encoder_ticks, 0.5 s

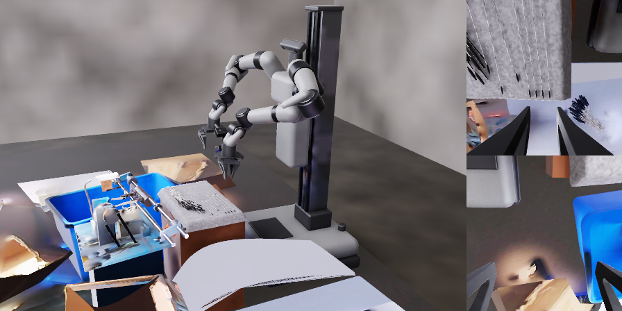R joints -53 73 -74 -142 -7 57 -57, 309 -171 139, 2 1 -100, 100 3 2, 89. L joints -53 64 -71 -131 -9 59 -59, 357 183 129, 5 2 -100, -100 -4 -5, 24. Camera 888 1776 830, -31 -89 -34, -94 33 0
1445,2877,1207,437,1964,2698,1398,89,1445,2773,1242,555,1947,2718,1374,24

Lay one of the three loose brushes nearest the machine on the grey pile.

1443,2872,1208,437,1964,2703,1395,89,1507,2502,1294,898,1896,2637,1340,14
